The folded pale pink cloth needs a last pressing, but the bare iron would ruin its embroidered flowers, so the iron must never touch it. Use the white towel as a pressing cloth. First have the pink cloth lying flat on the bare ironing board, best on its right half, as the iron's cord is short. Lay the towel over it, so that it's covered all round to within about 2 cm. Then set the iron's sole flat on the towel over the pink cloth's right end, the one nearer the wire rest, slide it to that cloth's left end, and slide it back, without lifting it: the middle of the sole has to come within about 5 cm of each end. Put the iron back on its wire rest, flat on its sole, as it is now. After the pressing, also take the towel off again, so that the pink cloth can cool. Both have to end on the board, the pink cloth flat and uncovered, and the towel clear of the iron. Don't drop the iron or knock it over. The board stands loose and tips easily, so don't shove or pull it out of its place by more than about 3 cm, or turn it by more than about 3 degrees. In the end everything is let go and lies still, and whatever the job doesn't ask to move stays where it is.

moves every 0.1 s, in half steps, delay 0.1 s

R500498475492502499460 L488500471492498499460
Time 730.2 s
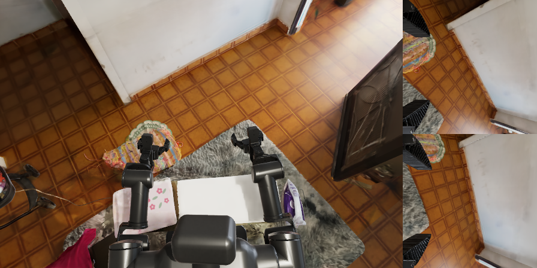C566 R550804388485557581598497520106e570764255 L434807380505560580600504491105e430765248

R502494448484502499460 L478498443484496499460
R499486443482502498460 L471494434482494498460
R501486444482504498460e512498495 L473494435484494499460e471498480
R498486441484504499464e511498497 L473494433482494498467e468496481
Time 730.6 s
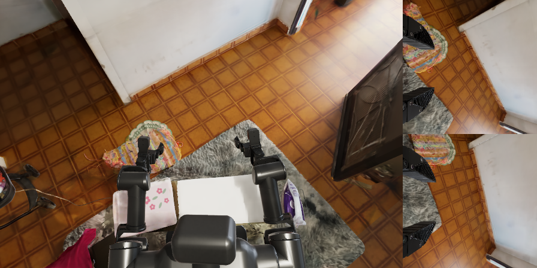C566 R549804376487568572598499518062e570764254 L430807368503569572600501494061e428765245

R507486444484502497474 L469496433481496500476
R504490442482502498486 L472494437484496499487
R502488442482504498495 L469496433482494498500
R499484445484504499500 L471496434482494498500
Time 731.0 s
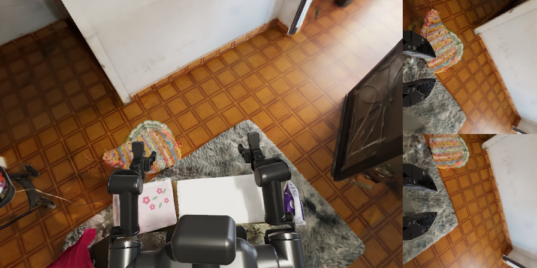C566 R551803365490577563599499517037e571764254 L425807356502578563600500497038e424764242

R499484445484504499500 L472492437484494499500
R516488436478506495500e586472521 L473494433481494500500
R518486424474506496500e576472518 L460496422479494502500e391458480
R520484416472506495500e558478514 L453496410475492500500e398454478
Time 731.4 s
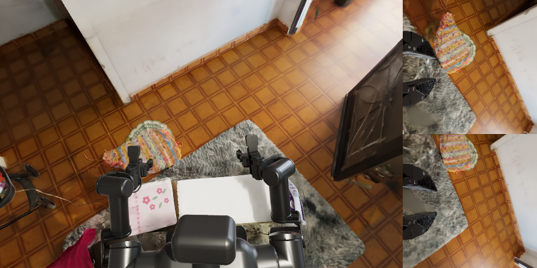C566 R548801357491582557599500516037e577762256 L422806345501583555600499500037e417762241

R522482410470506497500e560476509 L449492402473490500500e409456475
R518484411470506497500e579466502 L449494402471490499500e426460474
R518490411470506495500e615442501 L451496405473492500500e433460472
R516496415471504493500e627424505 L454498412475492498500e431452466
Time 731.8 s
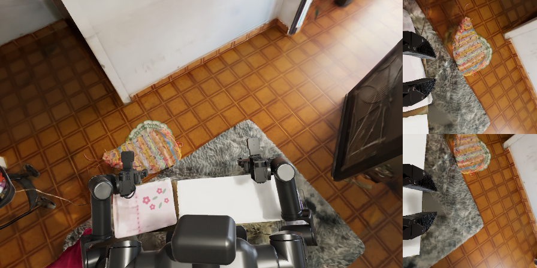C566 R549798343493590544599502512037e588757257 L416805330500591542600498504037e403755237

R512500428477500493500 L463502425477492499500
R505496437481500494500 L470504430479494500500
R504494436480500496500e569428514 L473504426479496500500
R505492439482500496500 L471502428479496500500e435426467
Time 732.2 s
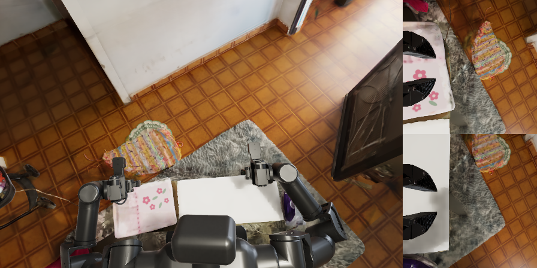C566 R551797329496596528600502509037e607744258 L409804315499596528600498509037e391746231

R504492440482500496500 L470500430479494500500e432416468
R501492437480502496500e541438515 L469500427480496502500
R505492445483502495500e535440515 L476502431481496500500
R505494466490500497500 L482500457487498500500e470448488
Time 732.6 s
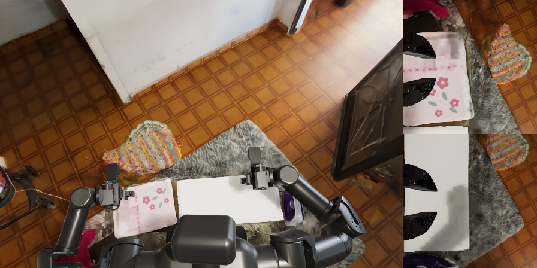C566 R551795316498599514600501507037e616733261 L404803301499599514599499513037e381733225

R501496471492500499500 L483500467489498501500e469444492
R499496470490500499500 L484500465491498501500
R501498471490500499500e515466511 L488502465492498499500
R503496478494500498500e515464511 L491500470492498499500e488472492
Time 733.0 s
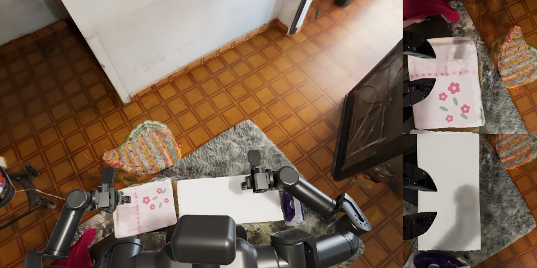C566 R551794310499600507600501506037e619728262 L401803295499600507599500515037e376725223

R505496483494500498500 L492498479494498500500e486468498
R501496484 L493498483496500501500
R502498488496500499500 L495500482496500501500
R500498485e509472511 L495500484496500501500
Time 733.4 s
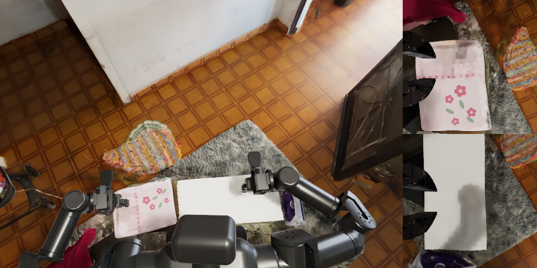C566 R551794307499600504600500506037e621723263 L399803290499600503599500516037e375721222

R500498485496502499500e510466514 L495500484496500499500
R506496489496500499500 L494500486496498499500e492482499
R500498494 L496500492e493482502
L497500497
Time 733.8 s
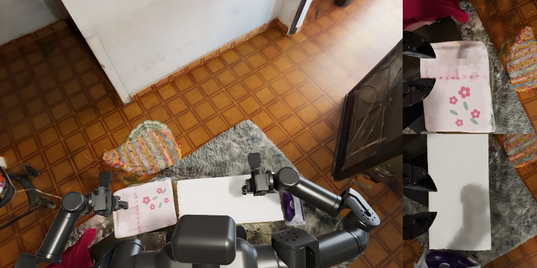C566 R551793304500600501600500506037e622719264 L398803288500600501599500517037e374719221

hold
hold
R473510498501500503500 L495510496
R444522497503498505500 L489520494
R427528493502496507500 L485524493
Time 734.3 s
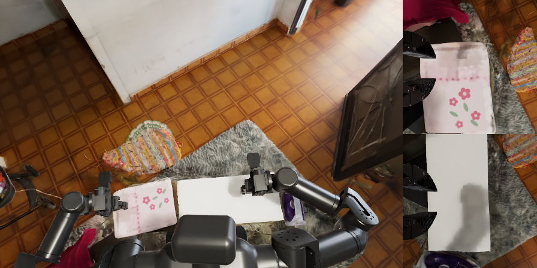C566 R547795304498600502600502506037e620721266 L397805287500600501599500517037e374719221

R454518494e485510522 L492514498
R456518494501498504500e486502525 L492514498
R447520502505496506500 L489520496
R428526496503496509500 L485526495498498499500e499500502
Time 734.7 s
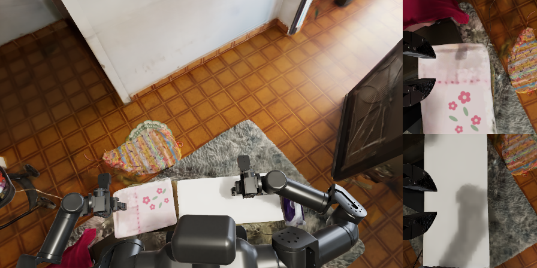C566 R537799304495600504600505507037e617726269 L395808287500600501599500517037e375721220

R457518497 L490516497e497492503
R456520494501498504500e478512522 L487514496
R442524498503498505500e469516530 L487520494
R428526496502496507500 L485526493
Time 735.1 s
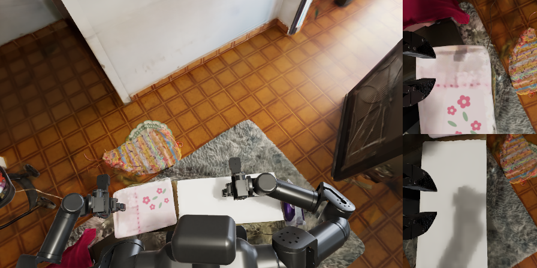C566 R527803304491599505599509509037e611731273 L393811286500600500599500517037e375721221

R457516497 L492516498
R457518497501498504500 L490514497500498500500
R444524499503498505500e466518523 L489518496e497492501
R427528492502496507500e458522527 L485524493e495492503
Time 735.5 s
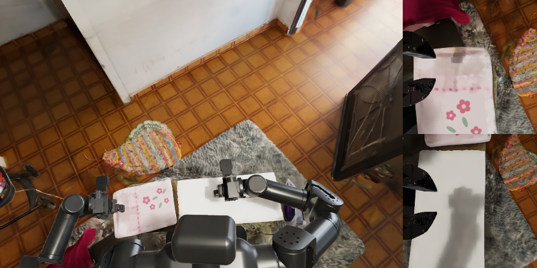C566 R516807304487599507599513510037e605735276 L391815286500600501598500518037e375722220

R458516499503496503500 L487516494
R456518499503498505500 L490516493498498499500
R443524501504498508500 L487520496
R429528492502496507500 L485524495
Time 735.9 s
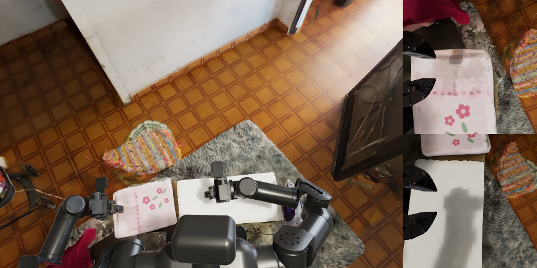C566 R505811304483598509598516513037e599739280 L389819285500600500598500518037e375722220

R458518493e471508518 L493516496
R455518496501498504500e471506518 L493516496500498500500
R443522501505498506500 L489520496e497496503
R430526497504496508500 L485524493e496494505
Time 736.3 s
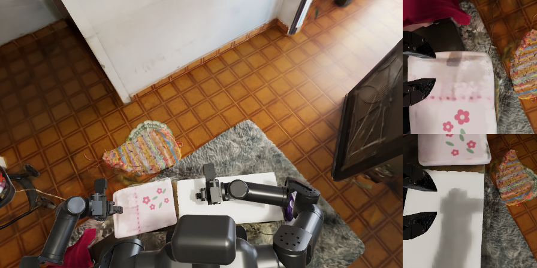C566 R495816303479597510597520514037e591742283 L387822284500600501598500519037e375723220

R456518492 L487516494
R457520497501498504500 L492518493
R442524498502498507500 L489520496499498502500
R431528493502498507500 L487524496
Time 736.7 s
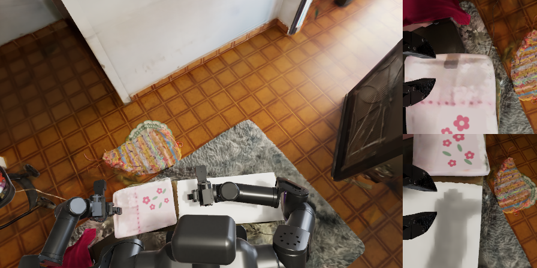C566 R484820303474596512596523517037e584746284 L384826284500600500598500519037e375722221

R458518495 L492516498
R458518495501498504500 L492518498
R444524499503498505500 L492522498500498500500
R430530495502496507500 L491528495
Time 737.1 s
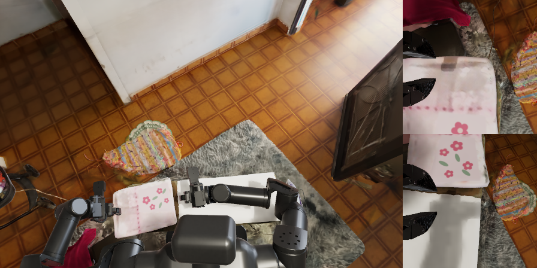C566 R473824303471595513595527518037e576749284 L382830283499600500598501520037e376724222

R456518494 L494518498
R461522496 L496518499
R446530498 L498524499
R439532493 L499526497
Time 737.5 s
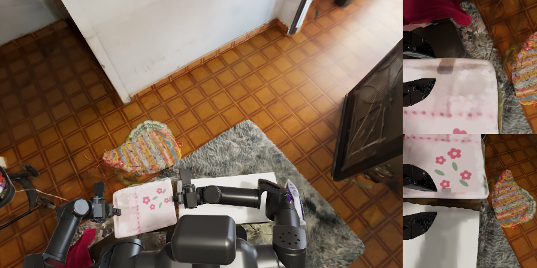C566 R463828303468594513594529520037e567751284 L381834283499600500598501520037e376725222

R461524496 L498518499
R480528498 L498514499
R490534499 L500514500
R495536496 L501514498
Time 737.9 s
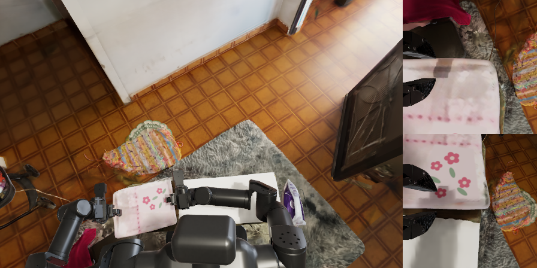C566 R456834302468594513594529520037e558752284 L381837283499600500598501520037e377727223

R495530496 L500512500
R495522496 L500510500
R494518498 L502508501
R496516499 L500508500
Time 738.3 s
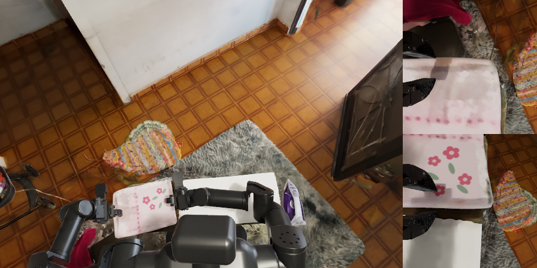C566 R455839302468594513594529520037e556753283 L381840282499600500598501520037e378728223

R497516497 L500508500
R495516496 L500506500
R495514496 L500506500
R497508497 L500504500
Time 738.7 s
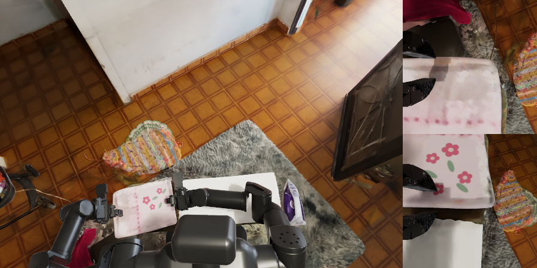C566 R454842302468594513594529520037e554753282 L381841282499600500598501520037e378729224

hold
hold
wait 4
R497504501502502501500 L495504503
R497508503 L492510506
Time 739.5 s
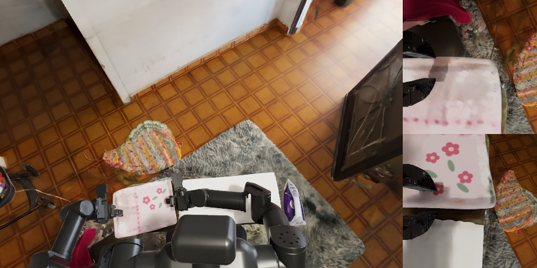C566 R454843302468594513594529520037e554753282 L381841283499600500598501521037e378729224

R496510499 L494512506501500498500
R497508501 L496510505
R498510499 L497510503
R500514500 L499512502
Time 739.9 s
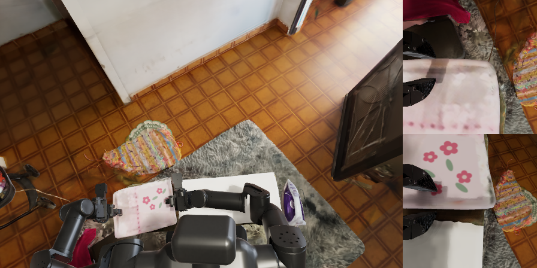C566 R453845302468594514594529519037e553754281 L380843284500600500598500521037e379730225

R503512499 L500512500
R502512501 L500512500
R500512500 L500514500
R500500500 L500500500
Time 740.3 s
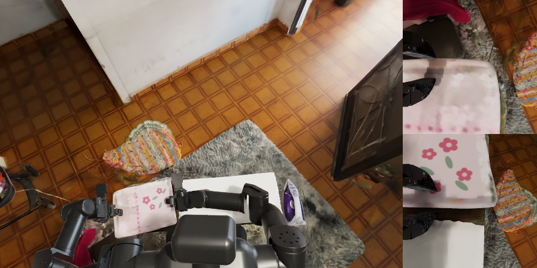C566 R453847302468594514594529519037e552754281 L379845284500600500598500520037e379731226

R500500500 L500500500
L500500500
hold
R502498501500500500463 L500498500500500500464
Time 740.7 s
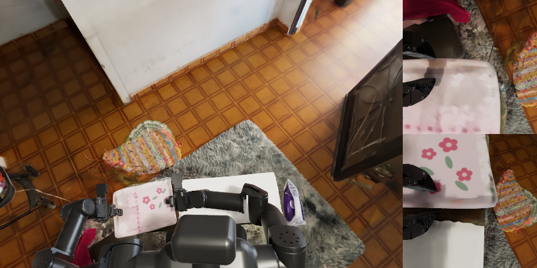C566 R453847302468594514594529519037e551754281 L379845284500600500598500521037e379731226

R502498501500500500463 L500496500500500500464
R504500501500500500472 L494498498499500502473
R506504500500500500489 L504498499501500498491
R504502499500500500491 L504498499501500498492
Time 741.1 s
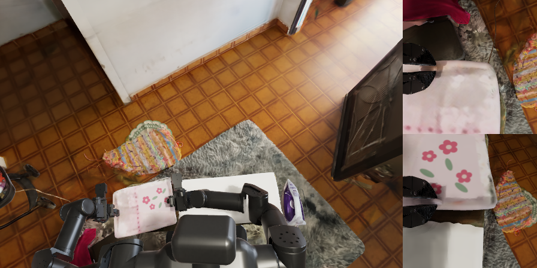C566 R452846302467593514593530519010e551754281 L379845284499600500598501521009e379731226

R504502499500500500491 L504498499501500498492
R503488499501500498491 L506486502500502500492
R501476498 L508472502
R496450499 L507448504
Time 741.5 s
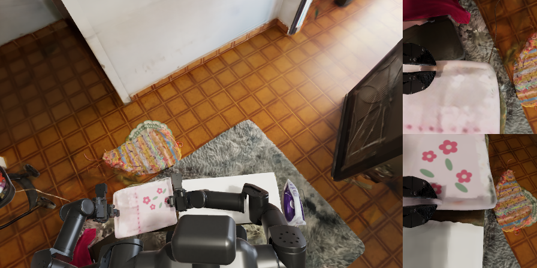C566 R453845302469594514594528519010e552754282 L380842284500600500598501520009e378729225

R492428499 L505432504
R489414501 L503420503
R493414502 L497418501
R496446505 L495450503
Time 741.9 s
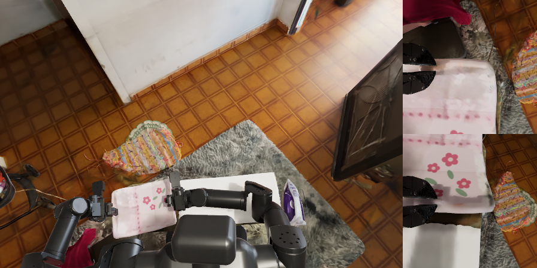C566 R452832301469594514594528519010e555753283 L381830284501600500598499521009e376724223

R496480505 L495484503
hold
hold
hold
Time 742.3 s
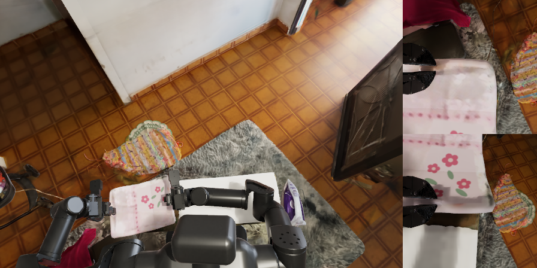C566 R452827302468594514594529520010e556752284 L381826284500600500598500520009e375721222

R531494501 L529496501
R561490505 L560496504
R576490505 L578498506
R543492503 L545498504
